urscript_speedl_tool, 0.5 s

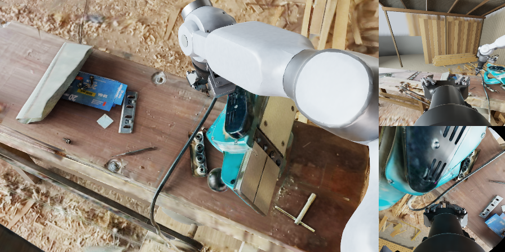R 41 915 551, 1 98 20, -92 9 -38, 11. L -383 683 263, 16 25 95, 99 0 -17, 90. Camera 941, 0 90 44, 100 0 0

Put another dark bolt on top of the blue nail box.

speedl(in_tool([-0.004, 0.034, -0.047, 0.00, 0.00, 0.00]), a=5) # right
rq_move(255) # right
speedl(in_tool([0.000, 0.000, 0.000, 0.00, 0.00, 0.00]), a=5) # left
rq_move(0) # left
